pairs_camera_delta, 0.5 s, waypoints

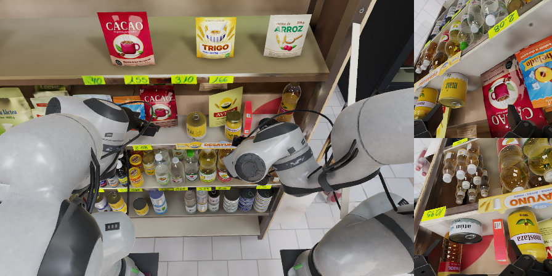R 167 12 980, 20 -16 97, -96 -24 16, 88. L -193 -52 952, 42 1 91, -78 -50 37, 87. Camera 872, 0 -61 -80

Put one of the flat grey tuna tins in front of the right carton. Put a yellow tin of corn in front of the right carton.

R: position x=+1 y=+3 z=-2 rotation rx=-0.3 ry=+1.1 rz=-1.0 | L: position x=-66 y=+18 z=-25 rotation rx=-1.0 ry=-0.8 rz=-1.4 grip=-1
